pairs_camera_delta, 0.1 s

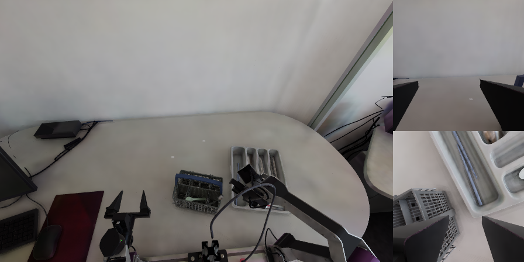R 194 288 768, -17 44 88, 80 58 -13, 45. L -258 252 694, -3 -77 64, 100 -2 2, 87. Camera 906, -2 -66 -75

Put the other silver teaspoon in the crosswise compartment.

R: position x=-16 y=-4 z=-11 rotation rx=+2.4 ry=-9.4 rz=-1.1 grip=+1
